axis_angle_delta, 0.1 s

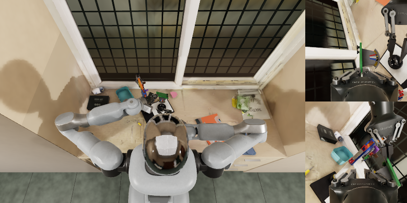R 423 13 234, 73 60 -31, 63 -43 65, 20. L 494 11 290, 63 -51 -59, -54 26 -80, 6. Camera -151 26 1309, 50 2 -86, 0 -100 -2

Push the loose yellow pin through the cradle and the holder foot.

right position: -1.1 2.1 -1.7; rotation: 0.38 0.76 -0.52 8.6; gripper: 2.5
left position: 0.0 0.0 0.0; rotation: -0.40 -0.83 0.39 0.1; gripper: 0.0
